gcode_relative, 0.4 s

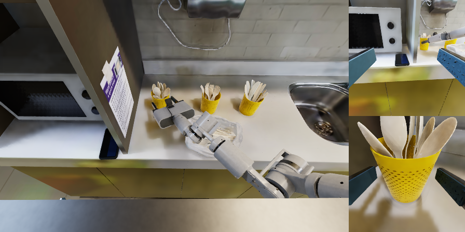R 631 52 75, 85 39 -34, 41 -91 0, 94. L 159 280 136, 100 -9 1, -9 -100 0, 94. Base. Head 0 52. Camera 60 -1 681, 62 0 -78, -1 -100 0

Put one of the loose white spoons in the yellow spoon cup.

T1 G91 G1 X-54.1 Y-40.5 Z8.4 A-11.4 B9.2 C5.3 S94.0
